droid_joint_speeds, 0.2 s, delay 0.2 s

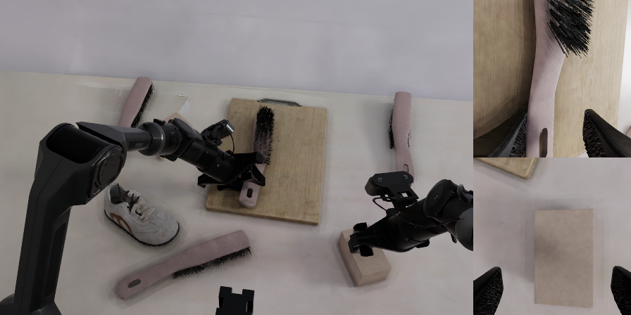R joints 2 81 -38 27 38 -38, 260 -228 98, 25 29 -93, 37 -91 -18, 83. L joints -21 124 -78 -68 36 31, 406 12 40, 17 -66 -73, -3 -75 67, 41. Camera -222 -38 885, 63 8 -77, 13 -99 0

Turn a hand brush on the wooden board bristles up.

[0.00, 0.00, 0.00, 0.00, 0.00, 0.00, 0.16, 0.01, -0.04, -0.02, 0.08, 0.04, -0.11, 0.38]
